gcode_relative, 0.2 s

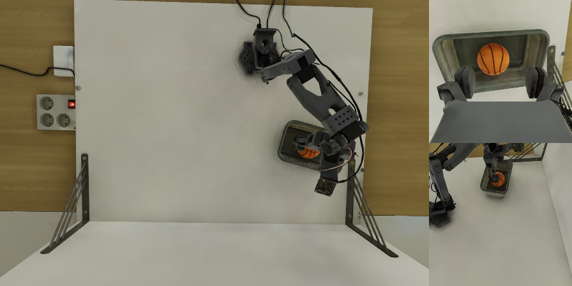R 216 138 86, 24 12 -96, 26 95 18, 74. Camera 163 -131 726, 6 2 -100, -2 100 2

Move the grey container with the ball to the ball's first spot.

G91 G1 X-1.3 Y-5.1 Z0.1 A-0.4 B0.5 C0.0 S69.1
